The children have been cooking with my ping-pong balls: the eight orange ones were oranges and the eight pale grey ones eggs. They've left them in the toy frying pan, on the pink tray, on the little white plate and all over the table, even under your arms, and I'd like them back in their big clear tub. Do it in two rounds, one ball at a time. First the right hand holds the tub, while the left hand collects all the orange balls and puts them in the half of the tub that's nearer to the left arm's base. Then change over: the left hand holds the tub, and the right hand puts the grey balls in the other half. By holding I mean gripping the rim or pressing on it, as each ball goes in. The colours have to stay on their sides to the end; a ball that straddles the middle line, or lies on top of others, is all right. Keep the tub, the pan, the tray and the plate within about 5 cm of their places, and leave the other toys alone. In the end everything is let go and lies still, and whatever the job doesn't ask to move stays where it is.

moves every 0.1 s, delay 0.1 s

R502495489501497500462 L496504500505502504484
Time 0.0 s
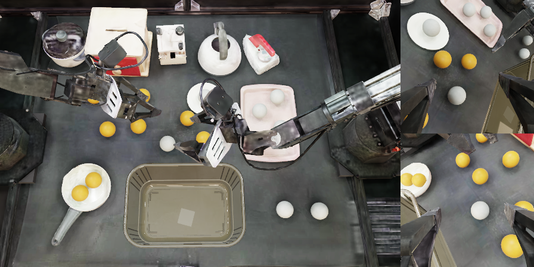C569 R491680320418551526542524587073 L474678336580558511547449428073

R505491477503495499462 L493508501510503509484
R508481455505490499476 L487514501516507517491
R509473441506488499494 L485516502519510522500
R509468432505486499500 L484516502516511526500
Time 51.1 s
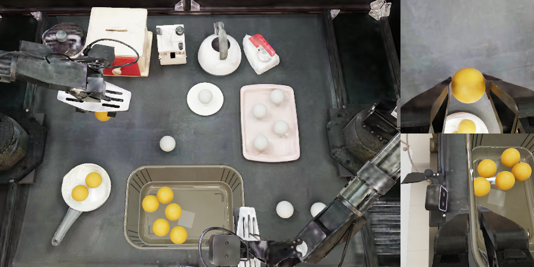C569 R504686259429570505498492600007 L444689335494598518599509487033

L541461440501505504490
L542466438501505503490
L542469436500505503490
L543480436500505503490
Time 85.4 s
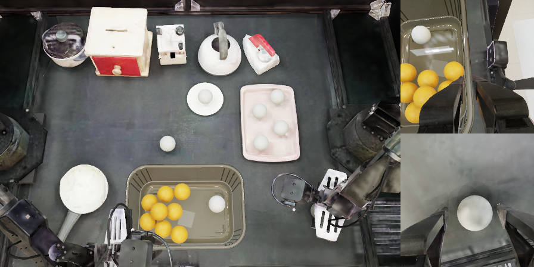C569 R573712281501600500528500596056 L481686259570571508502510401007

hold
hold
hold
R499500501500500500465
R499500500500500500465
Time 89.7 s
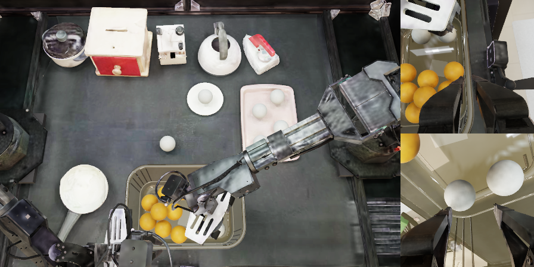C569 R513705274520597485547504588048 L481686259570571508502510401007

hold
hold
R497489502
R497477504501501500500
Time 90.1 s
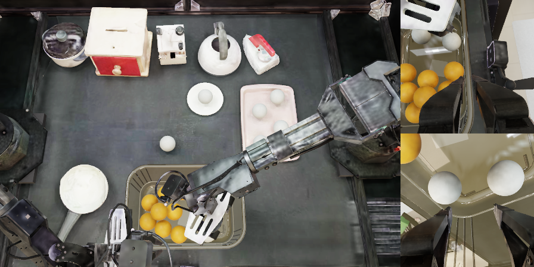C569 R512704274519597485548504588048 L481686259570571508502510401007

R491463513502504501500
R485455521503506502500
R479448532505509503500
R476445539505510504500
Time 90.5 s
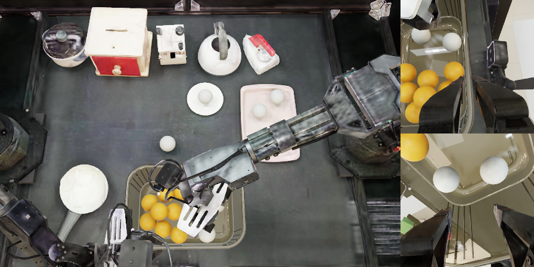C569 R509692278518597486552503585048 L481686259570571508502510401007

R473454549505511504509
R472463556505512505509
R472481564505513505505
R472495567505513505500
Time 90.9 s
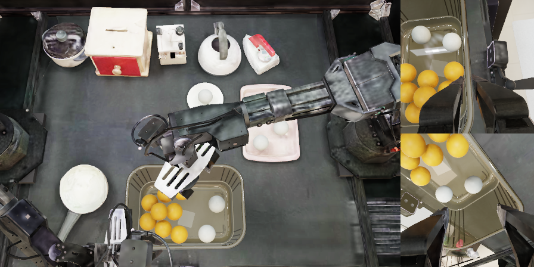C569 R497675297509599489565502576056 L481686259570571508502510401007

R471516564505512504500
R471533559506511503500
R471549548506509502500
R472557538507508501500
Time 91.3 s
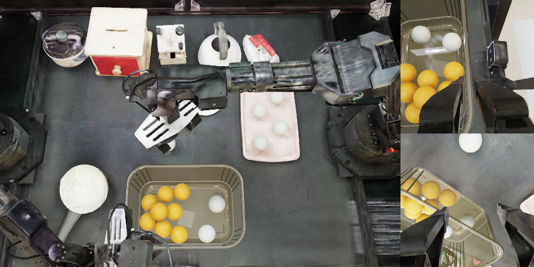C569 R487681316502600494575503566056 L481686259570571508502510401007

R480556525505506500500
R487551516504504500500
R493533508
R500521504
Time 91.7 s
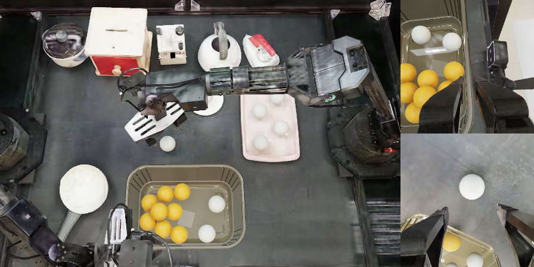C569 R479696324499600499579502561056 L481686259570571508502510401007

R503511502
R504510501
R504509501
R504510501
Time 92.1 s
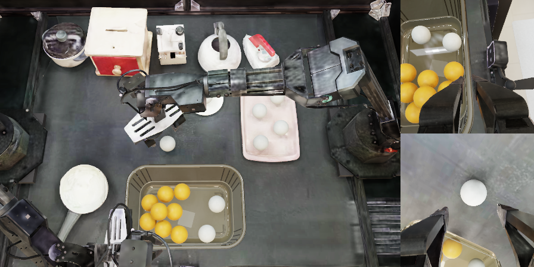C569 R479699324499600499579501561056 L481686259570571508502510401007

R503507500
R502504500
hold
hold
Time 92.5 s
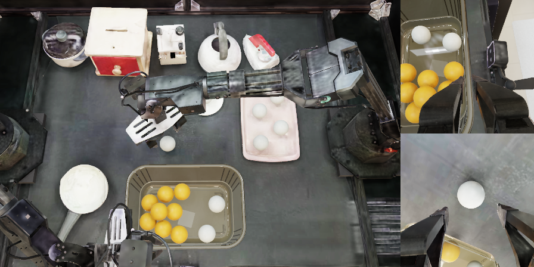C569 R480700325500600500579500561056 L481686259570571508502510401007

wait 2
R500514499
R500527498
R500533499
R500531499
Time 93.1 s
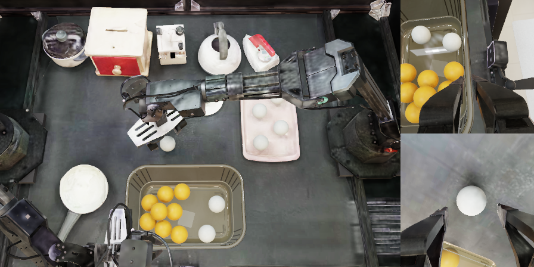C569 R480708325501600500579500561056 L481686259570571508502510401007

R500519499
R499508500
R499501499
hold
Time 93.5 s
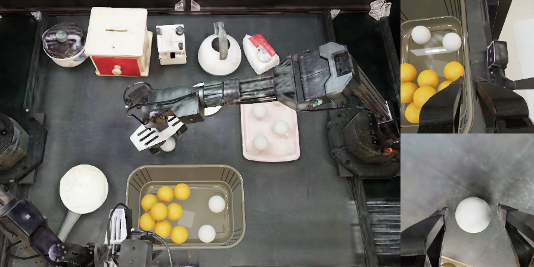C569 R480712325501600500580500561056 L481686259570571508502510401007

hold
hold
R499499499500500500465
R499499500500500500465
R501487498499499500468
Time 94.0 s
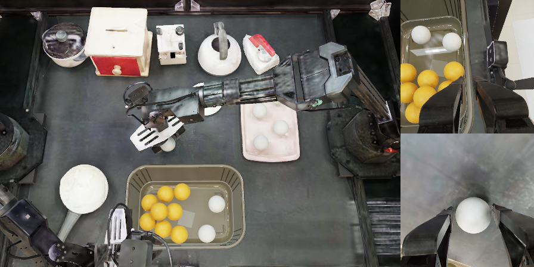C569 R480712325501600500580500561037 L481686259570571508502510401007

R502474499499499500481
R507450494496496500481
R510429490494494501481
R515421481494492501490
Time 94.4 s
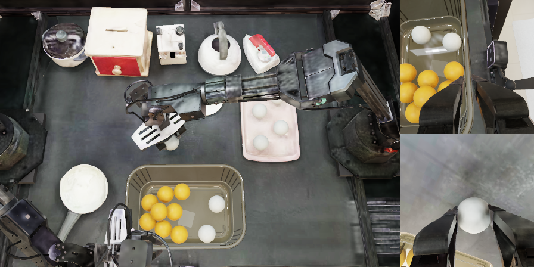C569 R483702323505600496578498563031 L481686259570571508502510401007

R518423473494491500490
R521433459495488500490
R524440447495486500490
R526462436495485499490
